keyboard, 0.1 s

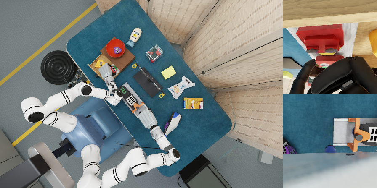R 30 1017 -108, -10 99 -12, -65 3 76, 21, tips -30 84 133, -35 120 133, -30 80 72, -46 83 66, -64 89 60. L -226 1185 234, 55 75 35, -60 6 80, 51, tips 35 68 137, 39 134 135, 32 81 71, 49 85 65, 65 90 57. Camera 1235, -1 100 4, 100 1 0

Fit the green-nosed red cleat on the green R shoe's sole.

R> x21 L> r3 k1 j1 x50
